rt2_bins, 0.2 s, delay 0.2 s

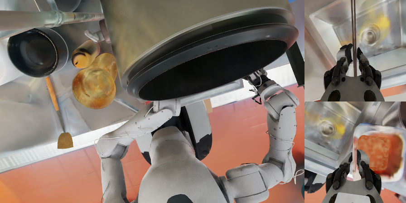R 330 -421 102, 59 19 -78, 46 -88 14, 13. L 390 -85 30, 40 -15 -91, -34 -94 0, 12. Camera 636 -83 1059, -35 10 -93, -30 -95 1

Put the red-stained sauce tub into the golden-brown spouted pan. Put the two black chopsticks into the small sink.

0 128 128 128 128 128 128 255 130 128 114 127 128 128 255
